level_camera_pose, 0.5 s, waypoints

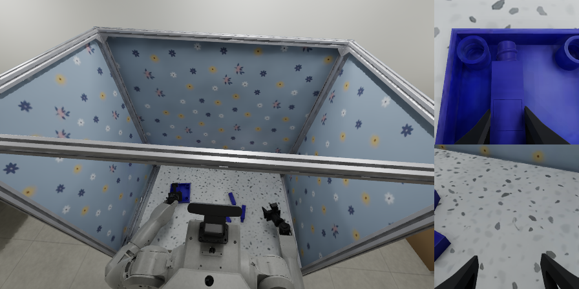R 391 1233 509, -25 44 86, 96 0 28, 59. L -288 1313 642, -4 76 65, 100 0 7, 29. Camera 1347, 2 74 67, 100 -2 0
R598808377475544586596500528059 L428828411496576565600500507029

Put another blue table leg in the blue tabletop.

R598808377475544586596500528060 L428827410496576565600500507041
